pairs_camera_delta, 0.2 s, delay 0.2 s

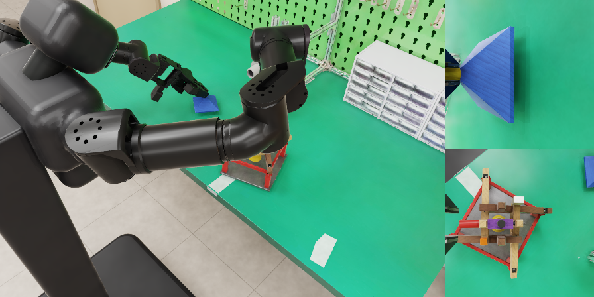R 119 -90 1159, -2 48 88, 100 -2 4, 25. L -72 -221 1568, 74 37 56, -16 -71 69, 13. Camera 1057, 1 -69 -72

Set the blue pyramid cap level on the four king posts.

R: position x=+0 y=+0 z=+0 grip=+1 | L: position x=+3 y=-15 z=-13 rotation rx=+0.3 ry=+0.4 rz=-0.5 grip=-13
